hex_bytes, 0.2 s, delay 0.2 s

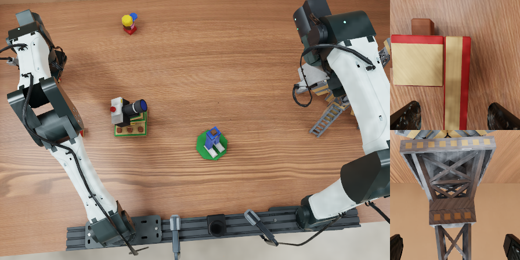R 359 636 348, 70 70 16, -17 -6 98, 82. L -450 855 449, -25 97 5, 16 -1 99, 47. Camera 883, -1 95 31, 100 1 0

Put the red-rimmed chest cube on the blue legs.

8008008008008008002218047FB7FB7FA8047FF82D
